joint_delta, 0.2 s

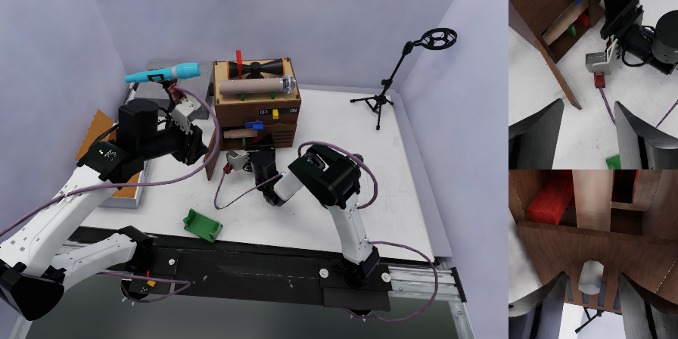R joints 48 126 51 61 37 -82, 417 -36 72, 97 18 -19, 18 3 98, 46. L joints -25 51 54 -30 14 7, 251 147 264, 68 -58 -44, -65 -76 0, 44. Camera -188 -13 849, 53 2 -85, 7 -100 2

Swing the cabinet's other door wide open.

R496500499495501500463 L500500500500500500501
